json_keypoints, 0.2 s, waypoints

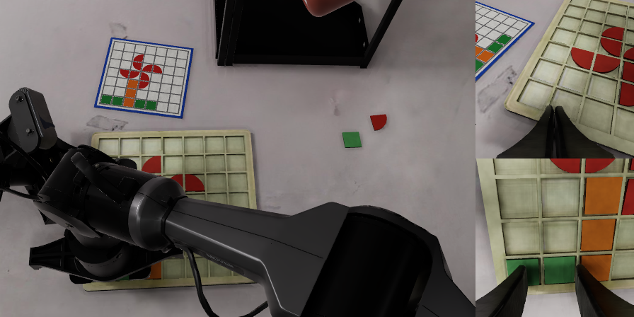R 201 70 20, 2 -8 -100, 5 -100 8, 38. L 348 119 15, 31 -77 -56, -93 -37 1, 0. Camera 5 -1 702, 45 -10 -89, -3 -99 10
{"right": {"points": [199.1, 78.8, 139.6, 200.0, 98.4, 17.7, 202.7, 40.9, 22.1]}, "left": {"points": [311.1, 211.6, 82.0, 338.5, 115.2, 15.2, 357.0, 122.6, 15.0]}}

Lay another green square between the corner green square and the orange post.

{"right": {"points": [197.2, 76.9, 145.9, 196.1, 93.3, 23.6, 198.8, 36.1, 29.4]}, "left": {"points": [302.0, 216.1, 65.9, 325.3, 125.0, -9.4, 343.8, 132.6, -10.1]}}
